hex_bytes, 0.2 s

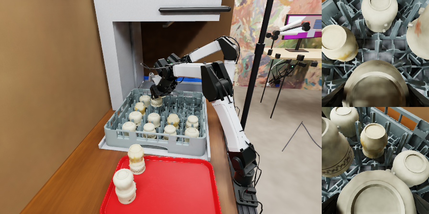R -5 457 1034, -69 61 -39, -53 -5 85, 68. L -30 457 927, -35 80 49, 82 0 58, 55. Camera 624, -1 49 87, 100 2 0

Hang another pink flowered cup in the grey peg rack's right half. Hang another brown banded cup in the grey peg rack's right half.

70380B8DC87A7A6825B7374F80D9347FB76E800D88
